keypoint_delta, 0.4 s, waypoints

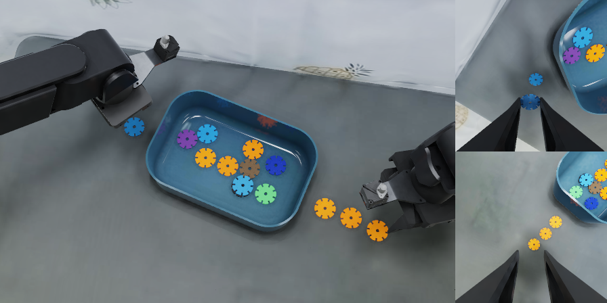R 221 931 237, -38 90 -21, -33 8 94, 38. L -157 955 408, -1 100 7, 60 6 -80, 29. Camera 1030, 0 94 33, 100 0 0

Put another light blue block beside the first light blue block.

R500500500502499496499500504 L482538509487501502496500497
